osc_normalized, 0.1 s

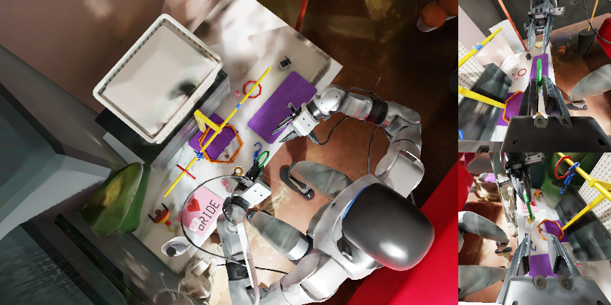R 251 -85 179, 26 83 -49, 96 -18 20, 23. L 244 12 176, 18 -93 -31, -94 -7 -33, 6. Camera 246 141 1170, 8 -11 -99, -78 -63 0

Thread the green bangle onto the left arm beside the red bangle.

[0.031, -0.033, -0.035, -0.021, 0.048, -0.098, 0.43, 0.019, 0.021, 0.021, -0.018, 0.015, 0.110, 1.00]
